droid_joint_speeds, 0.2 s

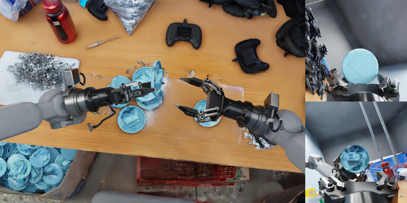R joints -142 -26 75 99 111 31 -60, 437 -71 238, 16 97 20, 95 -10 -30, 87. L joints 151 35 -86 -104 -139 -1 59, 436 -13 266, 18 -93 33, -52 19 83, 83. Camera 113 -35 1142, 31 3 -95, 11 -99 0

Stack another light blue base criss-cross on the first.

[0.06, -0.14, 0.03, 0.13, -0.02, -0.04, 0.29, 0.00, 0.00, 0.00, 0.00, 0.00, 0.00, 0.00, 0.00, 0.13]
